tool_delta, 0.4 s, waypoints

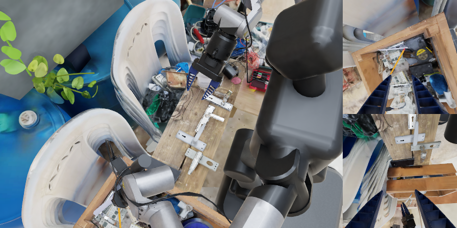R 93 1010 505, -38 77 -51, 81 1 -59, 61. L -151 1028 134, -33 94 3, 76 24 61, 38. Camera 1295, 0 92 38, 100 0 0

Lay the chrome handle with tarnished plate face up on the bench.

R494499501501498500501 L502498490500500500462
